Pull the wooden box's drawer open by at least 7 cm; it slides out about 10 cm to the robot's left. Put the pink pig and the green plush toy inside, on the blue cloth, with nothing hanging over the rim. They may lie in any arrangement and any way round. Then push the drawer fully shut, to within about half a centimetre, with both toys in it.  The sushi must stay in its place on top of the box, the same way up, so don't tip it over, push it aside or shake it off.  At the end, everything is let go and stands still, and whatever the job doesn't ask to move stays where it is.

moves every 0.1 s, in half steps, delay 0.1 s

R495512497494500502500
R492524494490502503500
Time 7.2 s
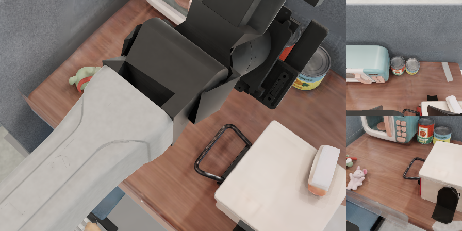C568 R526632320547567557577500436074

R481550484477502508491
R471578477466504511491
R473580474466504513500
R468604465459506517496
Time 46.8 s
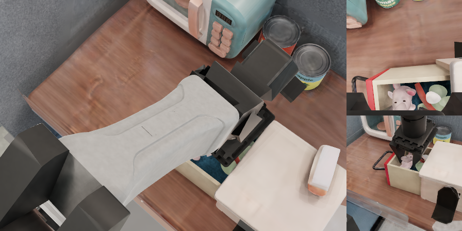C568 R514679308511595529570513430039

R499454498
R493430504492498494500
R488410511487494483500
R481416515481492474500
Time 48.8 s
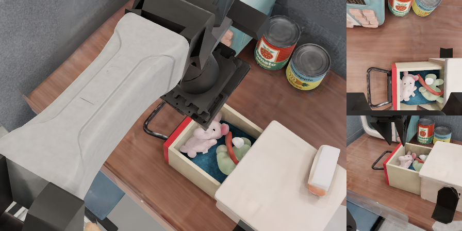C568 R509663312529595513576485437039

hold
R479508522492500494487
R459516542484500488487
R461518539484500488495
R460546537475502484490
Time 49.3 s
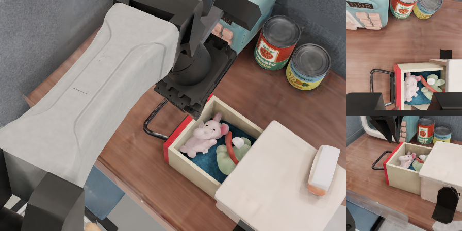C568 R506663316532594511576481438023

R469566525468508480482
R482558517472508480495
R505558497477506483496
R535548474483506484491
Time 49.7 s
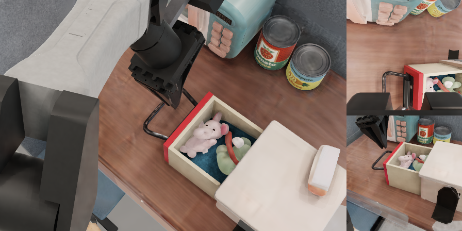C568 R501670321539592499575467442005

R561538455488506487500
R567536441487502491500
R571526438491498496500
R571512438495494495500
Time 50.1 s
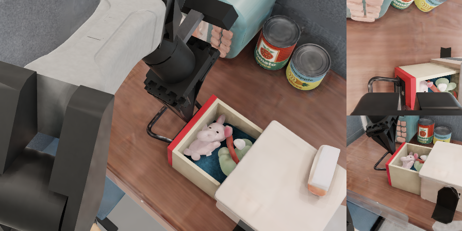C568 R508675315544590493570461440000

R573506438495492497500
R569506440495490497500
R562506446494490500500
R554506453496488499500
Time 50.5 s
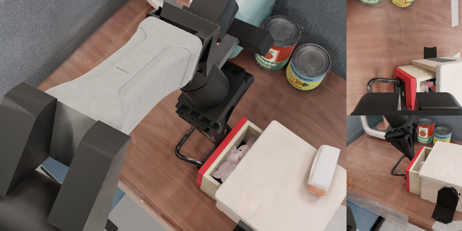C568 R520675306544589492568461438000

R542506462496488499500
R533508469496488499500
R520508480496490499500
R509508487496492501500
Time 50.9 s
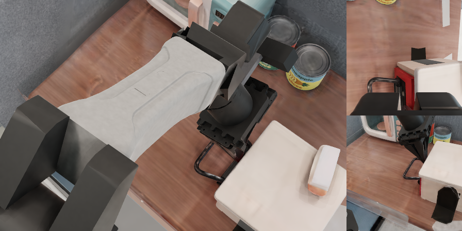C568 R526675301544590493570461440000

R487494497496494499514
R467482509498496499508
R443450511503496503540
R429418506508498506532
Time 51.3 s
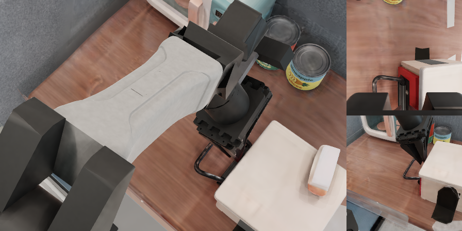C568 R523674302543590494572463441015

R429408506515498510540
R428418502517498516534
R443460494508498516522
R456494491500498516505
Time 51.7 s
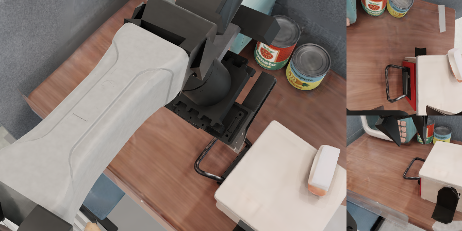C568 R516658304543590504572468438072

R471512493495498514500
R479514497497498511500
R484512502498498509500
R485512504498498507500
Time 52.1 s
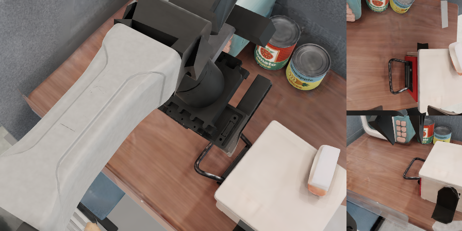C568 R513657303540592504573471438074

R488512503498498507500
R492510502
R496510501
R498508501
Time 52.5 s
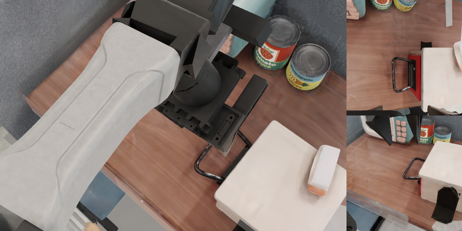C568 R512658303538593504574473438074

hold
hold
hold
hold
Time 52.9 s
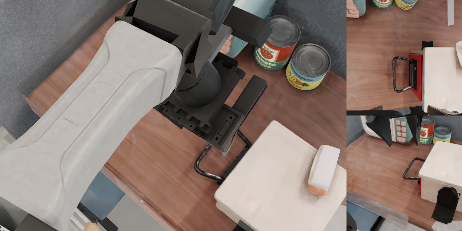C568 R512658303537593503574473439074

hold
hold
hold
hold
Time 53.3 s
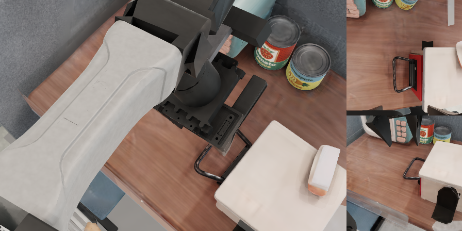C568 R512658303537593503574473439074

hold
hold
hold
hold
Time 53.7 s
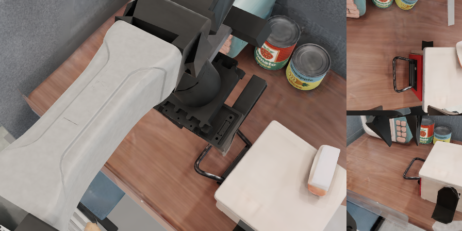C568 R512658303537593503574473439074

hold
hold
hold
hold
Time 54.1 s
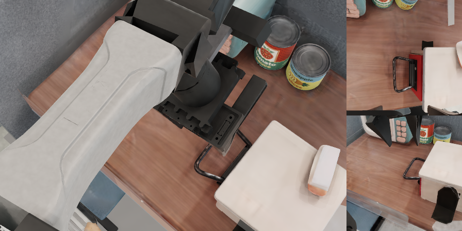C568 R512658303537593503574473439074

done
